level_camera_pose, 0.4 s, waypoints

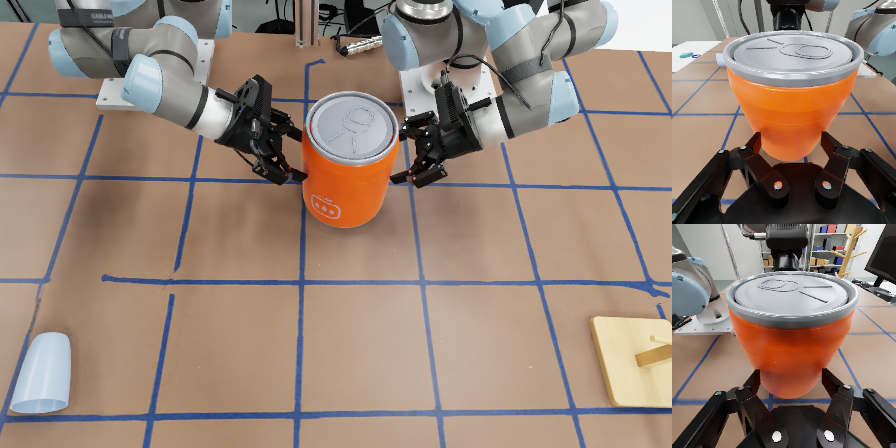R -13 663 509, 82 57 2, 2 0 -100, 89. L 142 662 512, -82 58 -2, -2 0 100, 89. Camera 807, 6 87 49, 100 -6 0
R497666377582557502502500400089 L536666378418558498498500600089

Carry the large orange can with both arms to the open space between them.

R497673378582558502502500400088 L535673378418558498497500600089
